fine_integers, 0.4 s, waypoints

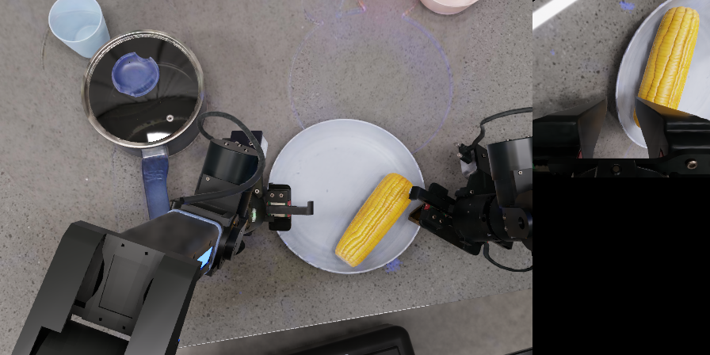R 221 -202 42, 19 39 -90, 56 71 43, 31. L 303 -2 31, 17 -40 -90, 33 88 -34, 32. Camera 174 36 852, 20 -5 -98, -25 -97 0
22064,-20183,4232,9521,28510,6792,3097,30287,-224,3110,4290,28233,-5622,3201

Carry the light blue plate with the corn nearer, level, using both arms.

21025,-21134,10479,9416,28787,6852,3238,30954,710,10269,3804,27747,-5932,3268
